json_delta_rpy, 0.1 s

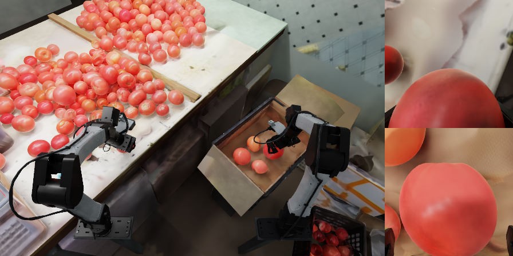R 358 -400 6, 4 3 -100, 42 -91 -1, 98. L 330 302 71, 33 -13 -94, -34 -94 1, 70. Camera -165 27 923, 57 -2 -82, 0 -100 2

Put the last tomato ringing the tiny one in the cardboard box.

{"right": {"position": {"x": 0.2, "y": -0.4, "z": 0.4}, "rotation": {"roll": 0.0, "pitch": -0.1, "yaw": 0.0}, "grip": 1.00}, "left": {"position": {"x": 0.5, "y": 0.3, "z": 0.5}, "rotation": {"roll": -0.1, "pitch": -0.1, "yaw": 0.0}, "grip": 0.70}}
